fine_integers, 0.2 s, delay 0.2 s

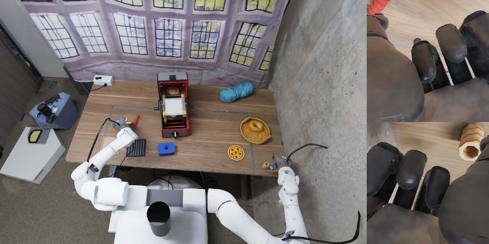R 321 -607 82, 0 0 -100, -80 61 0, 59, tips -51 -130 238, -49 -202 239, -15 -137 142, 7 -135 145, 23 -142 130. L 588 335 67, 41 -17 -90, 41 91 1, 43, tips -40 138 232, -40 193 233, -12 139 145, 10 140 147, 28 145 133. Camera -161 -49 1350, 52 0 -86, 4 -100 2
32112,-60730,8218,-13946,28148,28,5913,-5141,-13047,23783,-4911,-20240,23870,-1455,-13669,14232,739,-13539,14500,2306,-14157,12972,58823,33513,6668,5594,26322,-1224,4331,-4002,13815,23216,-3959,19345,23338,-1226,13915,14472,1023,14033,14669,2834,14483,13332

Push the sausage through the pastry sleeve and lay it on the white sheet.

32913,-59525,5837,-14254,27970,-32,6232,-5135,-13060,23782,-4904,-20220,23871,-1456,-13669,14232,738,-13541,14496,2306,-14157,12971,60039,31143,3588,5676,26371,-1273,4232,-4004,13812,23216,-3960,19349,23339,-1227,13917,14467,1023,14033,14668,2834,14484,13331
